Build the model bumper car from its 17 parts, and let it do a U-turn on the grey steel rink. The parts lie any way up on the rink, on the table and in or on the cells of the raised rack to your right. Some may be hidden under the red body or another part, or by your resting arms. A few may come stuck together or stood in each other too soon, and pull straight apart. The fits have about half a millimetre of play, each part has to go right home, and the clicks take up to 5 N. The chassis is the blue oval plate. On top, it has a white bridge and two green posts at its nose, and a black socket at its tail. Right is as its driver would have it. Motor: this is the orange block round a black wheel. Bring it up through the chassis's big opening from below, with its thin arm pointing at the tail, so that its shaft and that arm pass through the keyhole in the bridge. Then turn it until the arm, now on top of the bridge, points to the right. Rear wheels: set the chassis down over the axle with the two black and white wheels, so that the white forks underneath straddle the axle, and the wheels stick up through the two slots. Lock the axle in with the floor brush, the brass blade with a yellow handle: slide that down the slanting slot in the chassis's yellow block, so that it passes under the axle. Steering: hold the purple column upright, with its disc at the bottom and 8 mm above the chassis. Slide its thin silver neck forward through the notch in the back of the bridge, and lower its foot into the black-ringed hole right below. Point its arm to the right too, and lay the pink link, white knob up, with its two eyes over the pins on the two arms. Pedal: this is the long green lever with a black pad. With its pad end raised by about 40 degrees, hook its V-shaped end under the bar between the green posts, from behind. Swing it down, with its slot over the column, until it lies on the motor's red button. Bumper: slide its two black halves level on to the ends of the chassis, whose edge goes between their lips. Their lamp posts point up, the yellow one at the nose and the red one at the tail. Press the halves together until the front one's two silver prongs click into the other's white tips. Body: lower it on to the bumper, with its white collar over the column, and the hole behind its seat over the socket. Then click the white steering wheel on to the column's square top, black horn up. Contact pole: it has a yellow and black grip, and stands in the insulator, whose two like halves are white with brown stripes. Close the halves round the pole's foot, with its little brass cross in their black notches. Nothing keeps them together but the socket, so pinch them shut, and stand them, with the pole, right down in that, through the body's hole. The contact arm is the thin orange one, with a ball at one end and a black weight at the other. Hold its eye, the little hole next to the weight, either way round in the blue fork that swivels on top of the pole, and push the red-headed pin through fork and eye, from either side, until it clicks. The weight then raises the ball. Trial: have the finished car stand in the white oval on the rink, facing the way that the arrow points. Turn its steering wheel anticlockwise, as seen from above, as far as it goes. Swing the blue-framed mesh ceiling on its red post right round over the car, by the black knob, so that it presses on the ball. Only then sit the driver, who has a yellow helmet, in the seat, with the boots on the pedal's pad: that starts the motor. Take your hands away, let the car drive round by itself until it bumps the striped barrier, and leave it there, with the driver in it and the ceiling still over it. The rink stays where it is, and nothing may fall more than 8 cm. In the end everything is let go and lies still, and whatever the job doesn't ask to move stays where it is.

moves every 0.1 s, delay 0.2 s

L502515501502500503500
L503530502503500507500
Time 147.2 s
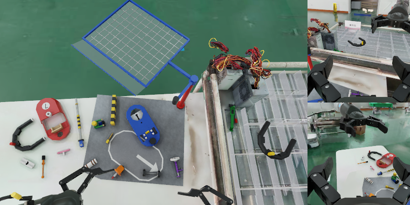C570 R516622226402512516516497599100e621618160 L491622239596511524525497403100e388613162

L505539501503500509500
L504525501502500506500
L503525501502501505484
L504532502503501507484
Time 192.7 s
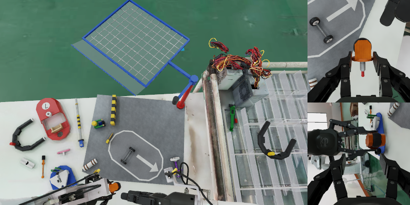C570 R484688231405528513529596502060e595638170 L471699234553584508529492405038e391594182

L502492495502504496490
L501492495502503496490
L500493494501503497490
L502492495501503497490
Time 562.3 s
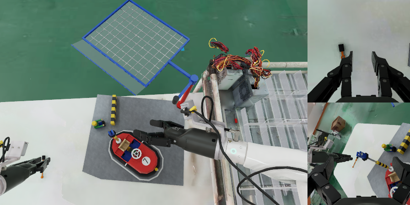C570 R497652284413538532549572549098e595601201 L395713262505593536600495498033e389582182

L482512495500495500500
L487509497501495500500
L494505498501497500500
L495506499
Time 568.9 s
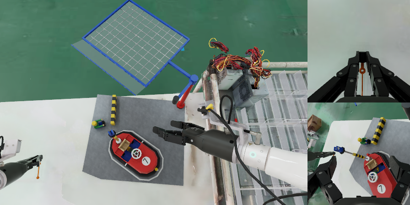C570 R518656286429558540570562536088e609588194 L385724265500594535599496510013e394593186

R522502505500504495500
R522504505500503495490
R528507505499504494490
R537510506499505493493
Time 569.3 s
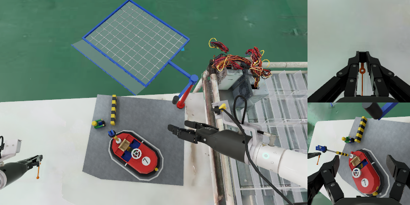C570 R529659287437564543577556531079e612584192 L385724265500594535599496510013e394593186

R522505504500503496500
R521505503499503496491
R528508505499504494491
R536510506499505493493
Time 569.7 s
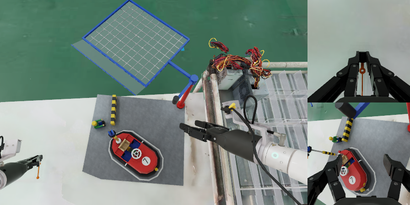C570 R540662289444570545583550525070e613582190 L385724265500594535599496510013e394593186

R522506504500503496500
R522506504500503496490
R528509505499504494490
R536511507499505493493
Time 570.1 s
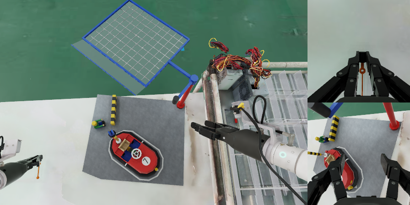C570 R551666290452574546587544520061e614580190 L385724265500594535599496510013e394593186

R521506504500503496500
R519507503500503496490
R527509505500504494491
R535512507500505493493
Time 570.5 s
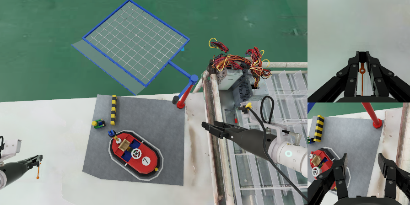C570 R561671291460578547591538515052e614579189 L385724265500594535599496510013e394593186

R521506505500503496500
R521506505500503495490
R528510505499505494491
R533513506499505493494e498504502
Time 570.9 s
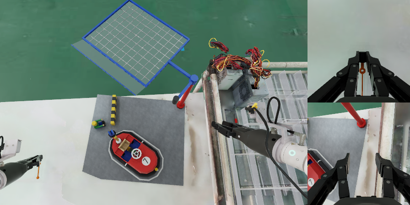C570 R572675292469582549595531509043e614578189 L385724265500594535599496510013e394593186

R519507505500503495500e499505501
R518509503500503495500
R524513504500504493500
R531516505499505492500
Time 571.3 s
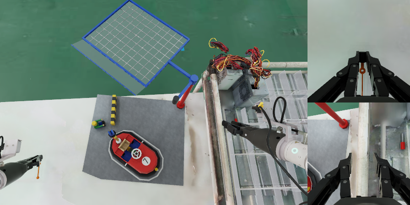C570 R583679294479584549597523503038e613579190 L385724265500594535599496510013e394593186

R527516505499505492500
R524514505499506492500
R519513503500504492500
R514509504500502494500
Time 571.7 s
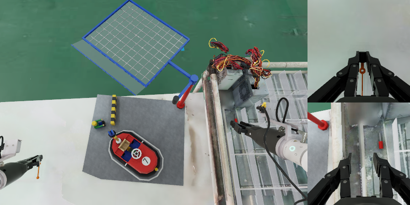C570 R596686295493587549599511493038e612579192 L385724265500594535599496510013e394593186

R511507504500501496500
R507507504500502497500
R503508503
R501506505
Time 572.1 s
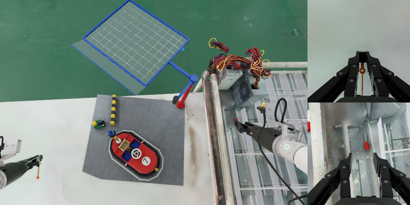C570 R601690296501588548599505489038e609580194 L385724265500594535599496510013e394593186

R501506504500501499500
R499505505
R499506505500500499500
R501505503
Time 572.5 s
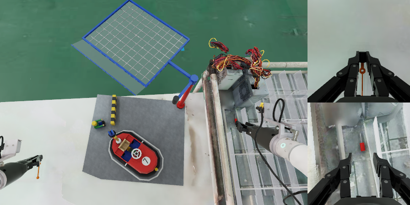C570 R602693297503588548599503489038e607581196 L385724265500594535599496510013e394593186

R497502503
R497500503
R496499502
R496498502
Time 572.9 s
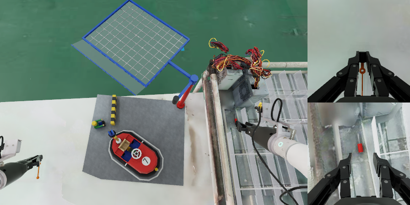C570 R604694297504588547599502488038e606582197 L385724265500594535599496510013e394593186

R497498502
R498499502
R498499502
R498498502
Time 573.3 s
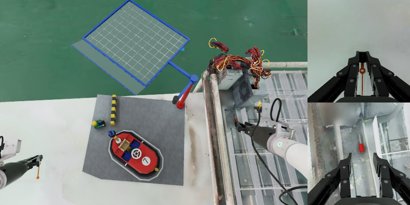C570 R603694297504588547599502488038e606582197 L385724265500594535599496510013e394593186

R498498502
R498498502
R498499502
R498499502
R497498502
R497499502
R497499502
R496507505502499500488
R495516509503499500488
R497520509502499500491
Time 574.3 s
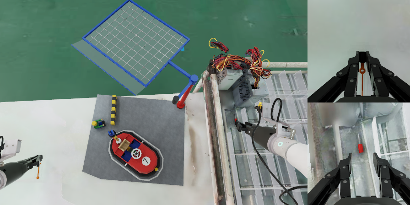C570 R603695298504587549599502488034e606584197 L385724265500594535599496510013e394593186

R498517509
R496509508
R495505506
R496502505
